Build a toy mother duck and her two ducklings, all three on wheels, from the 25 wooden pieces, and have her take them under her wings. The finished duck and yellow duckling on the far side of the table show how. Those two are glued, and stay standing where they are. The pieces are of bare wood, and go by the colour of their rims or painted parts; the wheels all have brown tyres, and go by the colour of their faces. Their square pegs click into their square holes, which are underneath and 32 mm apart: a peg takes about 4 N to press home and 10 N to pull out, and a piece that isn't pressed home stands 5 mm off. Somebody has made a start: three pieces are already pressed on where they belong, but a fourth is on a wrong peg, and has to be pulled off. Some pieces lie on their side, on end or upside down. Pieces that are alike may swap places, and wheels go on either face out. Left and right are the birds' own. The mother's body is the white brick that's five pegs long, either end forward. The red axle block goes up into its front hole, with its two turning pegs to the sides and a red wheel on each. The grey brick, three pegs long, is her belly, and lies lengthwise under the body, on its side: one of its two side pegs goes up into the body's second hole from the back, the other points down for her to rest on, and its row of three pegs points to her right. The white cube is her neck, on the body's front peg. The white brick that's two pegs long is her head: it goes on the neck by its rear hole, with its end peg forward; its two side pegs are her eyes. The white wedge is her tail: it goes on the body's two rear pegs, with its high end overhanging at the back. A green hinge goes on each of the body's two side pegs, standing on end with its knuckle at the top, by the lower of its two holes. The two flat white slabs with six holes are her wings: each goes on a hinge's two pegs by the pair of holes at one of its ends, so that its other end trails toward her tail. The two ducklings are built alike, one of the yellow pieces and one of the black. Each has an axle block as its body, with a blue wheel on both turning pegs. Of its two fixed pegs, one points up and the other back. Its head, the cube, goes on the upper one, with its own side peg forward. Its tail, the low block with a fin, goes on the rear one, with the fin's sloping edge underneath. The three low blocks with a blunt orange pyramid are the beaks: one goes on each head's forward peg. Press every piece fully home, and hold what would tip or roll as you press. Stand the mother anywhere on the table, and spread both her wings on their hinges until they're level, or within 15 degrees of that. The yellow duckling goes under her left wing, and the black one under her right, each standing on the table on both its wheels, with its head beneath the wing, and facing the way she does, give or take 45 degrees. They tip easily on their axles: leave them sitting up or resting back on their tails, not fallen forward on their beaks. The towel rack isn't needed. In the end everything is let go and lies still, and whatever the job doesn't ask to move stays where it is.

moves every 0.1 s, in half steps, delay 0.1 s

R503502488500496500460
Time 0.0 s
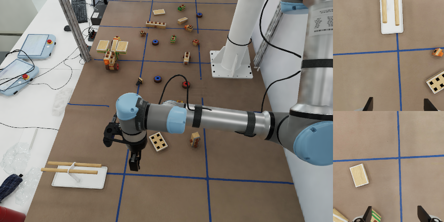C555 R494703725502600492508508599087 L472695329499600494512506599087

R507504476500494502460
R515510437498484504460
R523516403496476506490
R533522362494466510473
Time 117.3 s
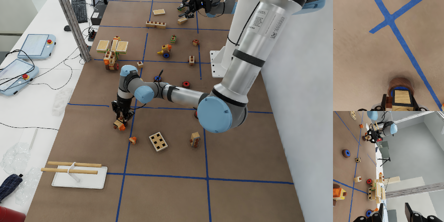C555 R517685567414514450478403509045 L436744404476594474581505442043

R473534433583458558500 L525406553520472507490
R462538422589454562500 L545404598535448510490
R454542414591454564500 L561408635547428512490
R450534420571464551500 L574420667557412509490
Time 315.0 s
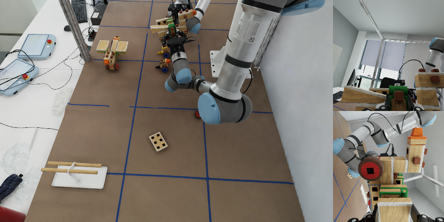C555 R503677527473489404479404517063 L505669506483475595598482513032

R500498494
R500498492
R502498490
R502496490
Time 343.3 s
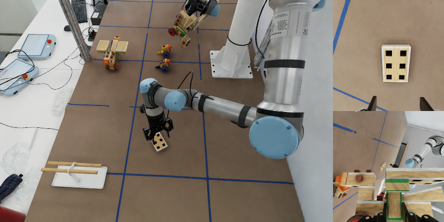C555 R526683534471525408528410466031 L492735368516593468589500546077

L503514488
L502508492
L500504496
L500502496
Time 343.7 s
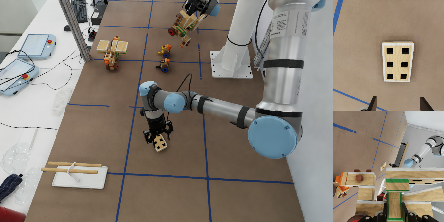C555 R526683534471526408528410466031 L492738366517593467589500546077

L500502496
hold
L494500506496498498500
L491498518492498496500
L474494549482498491500
L460492578473498485500
L443488609463498480500
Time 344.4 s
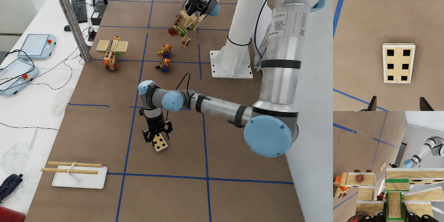C555 R526683534471526408528410466031 L491738368519591464588500547077

L430486632457498476500
L429490636453498474500
L432496633453498474500
L455508596463498478500
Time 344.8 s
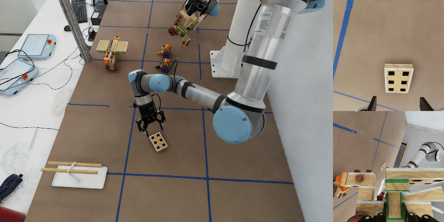C555 R527683534471526408528410466031 L482737383529580447588500548077

L475518559473500483500
L489520529484500491500
L498520510490500494500
L502514502
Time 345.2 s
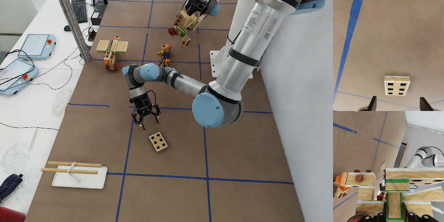C555 R526683534471526408528410466031 L479739390533572439588500548077

L502508500
hold
hold
hold
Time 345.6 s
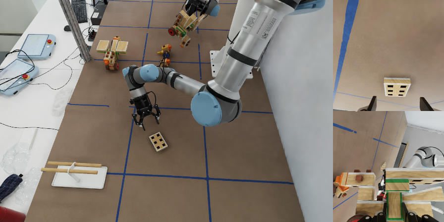C555 R526683534471526408528410466031 L479740390534571438588500548077

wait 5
L504506496
L508514490
L513526479
L519538469
L522546461
L524550457
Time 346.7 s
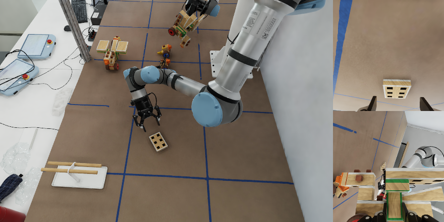C555 R526683534471526408528410466031 L480743388534571438588500548077

L524548459
L522544461
L519534469
L515528475
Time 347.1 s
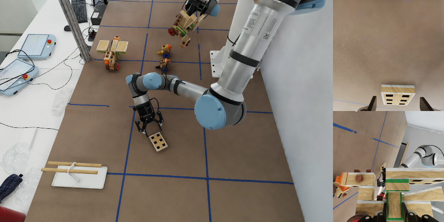C555 R526683534471526408528410466031 L483749383534571438588500548077

L509520482
L507514488
L504508492
L504506494
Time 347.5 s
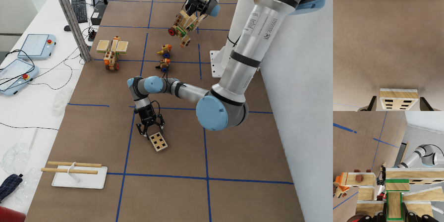C555 R526683534471526408528410466031 L484751382534571438588500548077

L502502496502500500460
L502502498502500500460
L502502498502500500460
hold
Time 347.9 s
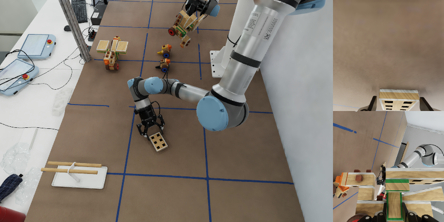C555 R526683534471526408528410466031 L484751381534571438588500548063

L500498500500500500460
L500498500500500500460
L500498500500500500460
L500494500
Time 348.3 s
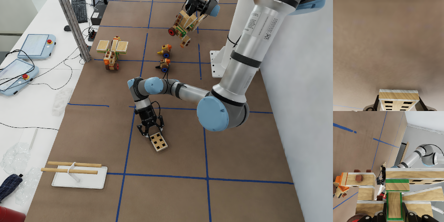C555 R526683534471526408528410466031 L485751381534571438588500548063

L498488500
L498468500
L498450500502500502490
L493426514523500513490
L487406529543500524490
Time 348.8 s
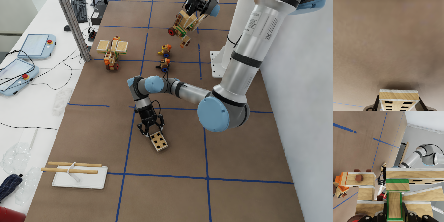C555 R526683534471526408528410466031 L485748381534571439588499548063

L480408549570500537490
L475414565588502548490
L472428573599502553490
L472438577605502555490
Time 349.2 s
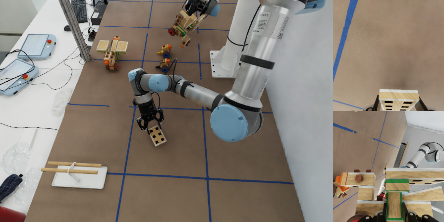C555 R526683534471526408528410466031 L482738387520591463588499548063

L474446577603502553490
L478452573599502551490
L479456569592502548490
L483460561586502546490
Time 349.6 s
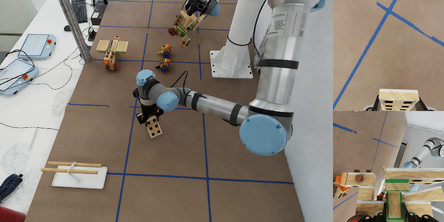C555 R526683534471526408528410466031 L478733395501600500588499547063

L485466557584502544490
L485468555582502542490
L485474553582502542490
L485480553582502542490
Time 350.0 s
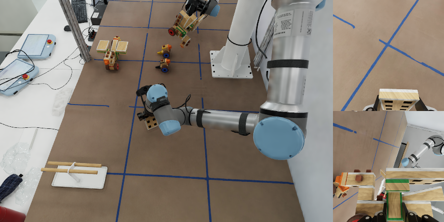C555 R526683534471526408528410466031 L475729403480590539589500546063

L488494545566502533490
L492506534551502526490
L497510522533502514490
L499514514518500509490
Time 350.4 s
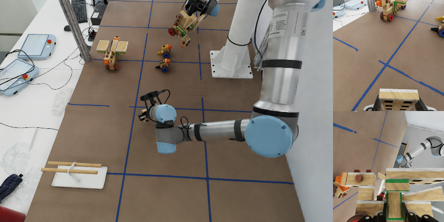C555 R526683534471526408528410466031 L474728408470575559589500545063

L498510508510500504490
L498508504
L498504502
L498502502
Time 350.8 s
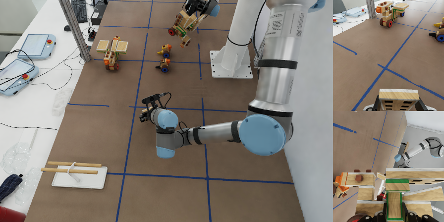C555 R526683534471526408528410466031 L474730409469571563589500545063

hold
L496500502
hold
hold
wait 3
